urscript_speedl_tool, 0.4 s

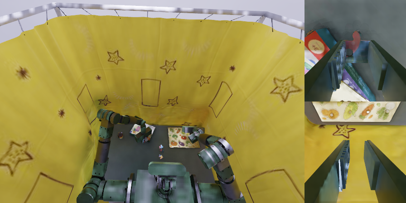R 348 918 594, 2 77 64, -100 1 2, 18. L -50 1087 550, -1 100 0, -79 -1 -61, 27. Camera 1147, 2 71 70, 100 -3 0

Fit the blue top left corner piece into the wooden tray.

speedl(in_tool([0.000, 0.000, 0.000, 0.00, 0.00, 0.00]), a=5) # right
rq_move(204) # right
speedl(in_tool([-0.178, -0.056, -0.053, 0.01, -0.02, 1.57]), a=5) # left
rq_move(190) # left
